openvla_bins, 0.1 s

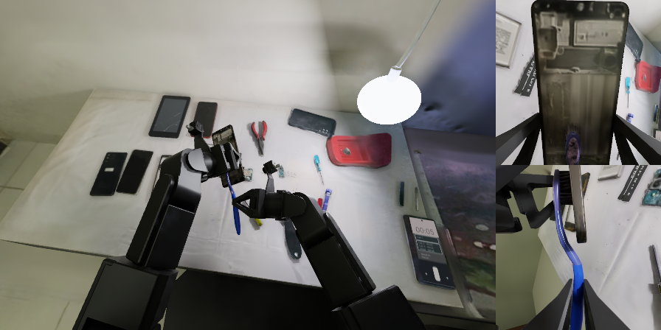R -27 97 571, -85 3 52, 51 21 83, 12. L -57 -8 599, 45 -6 89, 84 -32 -44, 73. Base. Camera 644, 1 -50 -86

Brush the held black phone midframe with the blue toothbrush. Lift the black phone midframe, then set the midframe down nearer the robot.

127 124 130 128 128 128 0 128 128 128 128 128 128 159 128 128 128
